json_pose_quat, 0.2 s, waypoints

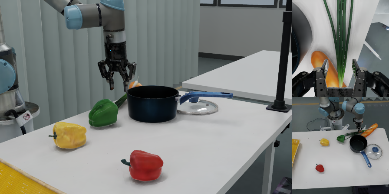R 380 -169 72, 10 8 -99, -67 75 0, 51. Camera -99 -1384 403, 42 87 -27, 90 -43 0
{"arm": {"position": [0.380, -0.169, 0.072], "rotation": [0.061, -0.355, 0.932, 0.021], "gripper": 0.051}}

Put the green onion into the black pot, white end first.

{"arm": {"position": [0.380, -0.167, 0.064], "rotation": [0.060, -0.355, 0.933, 0.022]}}
